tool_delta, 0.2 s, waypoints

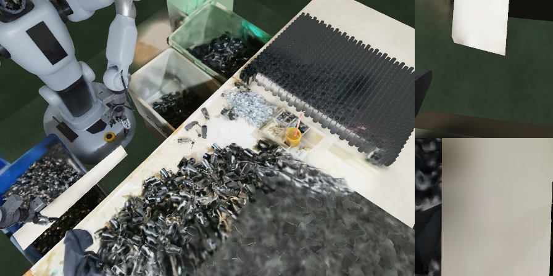R -714 1275 261, 31 92 24, 74 -7 -67, 78. L -428 1154 621, -19 91 -36, -80 8 60, 98. Camera 1095, 0 89 45, 100 0 0

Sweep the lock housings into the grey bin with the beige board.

R502499501500500499459
